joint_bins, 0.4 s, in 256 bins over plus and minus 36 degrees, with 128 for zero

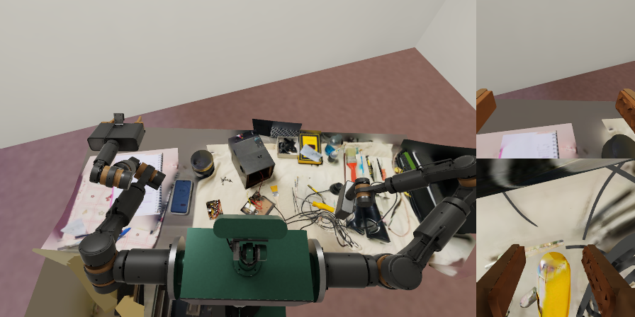R joints 10 43 116 121 59 -39 15, 314 -427 30, -1 0 -100, -94 34 1, 35. L joints -151 -95 122 -148 16 145 -18, 456 403 469, 93 2 -38, 2 -100 -1, 72. Camera -130 32 1237, 50 -1 -87, 2 -100 2

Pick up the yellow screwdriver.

127 131 129 128 128 128 131 116 128 128 128 128 128 128 128 255
